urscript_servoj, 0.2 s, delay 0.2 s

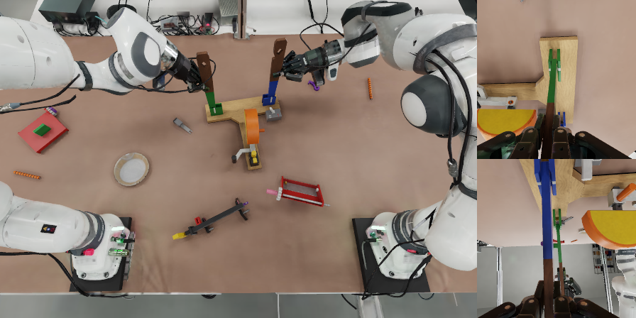R joints 37 35 -26 -104 95 95 45, 562 -116 217, -16 95 -27, -99 -16 1, 10. L joints -10 10 -24 -125 -41 149 -96, 503 148 217, 6 -51 -86, 99 15 -2, 10. Camera -53 19 934, 35 1 -94, 0 -100 -1
servoj([0.6505, 0.6152, -0.4592, -1.8236, 1.6526, 1.6533, 0.7934]) # right
rq_move(224) # right
servoj([-0.1699, 0.1683, -0.4160, -2.1827, -0.7112, 2.6054, -1.6788]) # left
rq_move(224) # left

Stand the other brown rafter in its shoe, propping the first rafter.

servoj([0.6483, 0.6127, -0.4572, -1.8330, 1.6594, 1.6473, 0.7677]) # right
rq_move(255) # right
servoj([-0.1713, 0.2042, -0.4190, -2.1576, -0.7077, 2.6129, -1.6773]) # left
rq_move(254) # left
